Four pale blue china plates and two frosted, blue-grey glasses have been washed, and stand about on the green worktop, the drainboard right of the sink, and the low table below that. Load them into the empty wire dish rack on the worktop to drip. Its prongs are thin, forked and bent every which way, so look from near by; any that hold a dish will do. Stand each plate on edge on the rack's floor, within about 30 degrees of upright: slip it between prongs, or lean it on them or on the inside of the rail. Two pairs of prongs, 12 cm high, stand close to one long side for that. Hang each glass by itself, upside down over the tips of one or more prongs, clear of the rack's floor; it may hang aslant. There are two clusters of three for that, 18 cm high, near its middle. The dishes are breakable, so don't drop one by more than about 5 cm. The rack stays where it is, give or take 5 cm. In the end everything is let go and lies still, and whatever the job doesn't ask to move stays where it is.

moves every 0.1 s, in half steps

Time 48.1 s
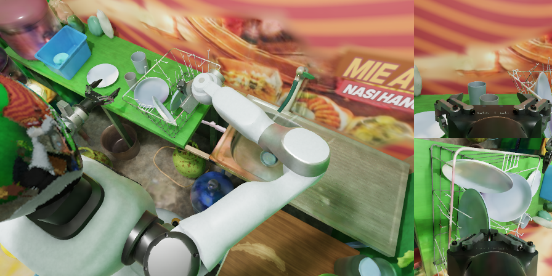C562 R461692411457569559430433527005e550623298 L389697427549506587587500451102e346698271

R508524490507516510495e510500483
R510528483508518509495
R512526482508520509495
R500518483504510507517
R497508488499502503517e501494497
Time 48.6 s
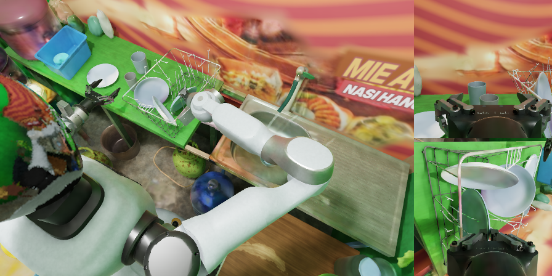C562 R463696409461562568439427532012e552626294 L389697427549506587587500451102e346698271

R499502496500500500515e499488503
R501504497499500498505
R499506496
R498504497
hold
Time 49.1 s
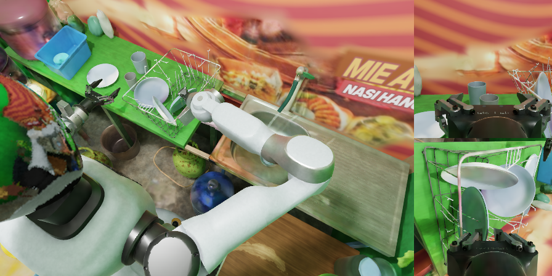C562 R463696409461562568439427532021e552624294 L389697427549506587587500451102e346698271

R506488484
R515476473
R522460468
R519454468e517462462
R515428473e515452461
